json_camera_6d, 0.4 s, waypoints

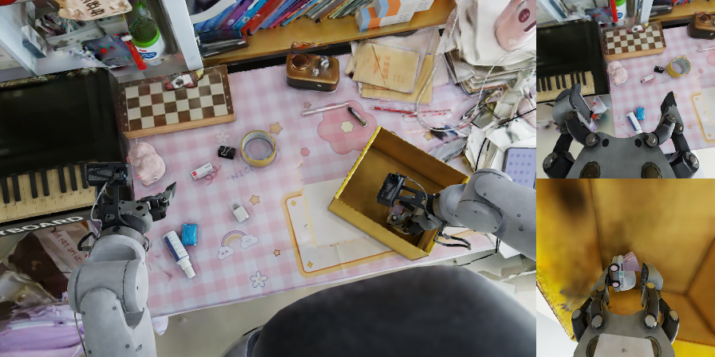R 312 92 1002, -33 22 92, 50 -78 37, 53. L -248 14 836, -6 -61 79, 100 -5 3, 121. Camera 1032, 0 -28 -96
{"right": {"position": [0.312, 0.092, 1.002], "rotation": [-0.797, -0.584, -0.152, 0.503, -0.782, 0.369], "gripper": 0.053}, "left": {"position": [-0.248, 0.014, 0.836], "rotation": [-0.019, -0.794, -0.607, 0.998, -0.050, 0.035], "gripper": 0.121}}

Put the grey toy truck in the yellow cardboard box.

{"right": {"position": [0.311, 0.097, 1.015], "rotation": [-0.796, -0.586, -0.152, 0.502, -0.780, 0.373], "gripper": 0.017}, "left": {"position": [-0.248, 0.014, 0.836], "rotation": [-0.019, -0.794, -0.607, 0.998, -0.050, 0.035], "gripper": 0.121}}
